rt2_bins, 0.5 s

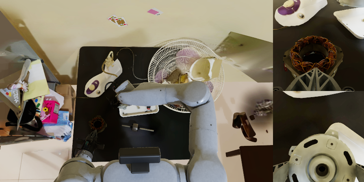R 401 77 110, 19 15 -97, 65 -76 1, 74. L 240 219 56, 82 -20 -54, -24 -97 0, 0. Camera 21 17 1334, 33 -2 -94, -3 -100 1

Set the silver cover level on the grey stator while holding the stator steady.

0 95 165 129 128 129 137 87 128 128 128 128 128 128 255
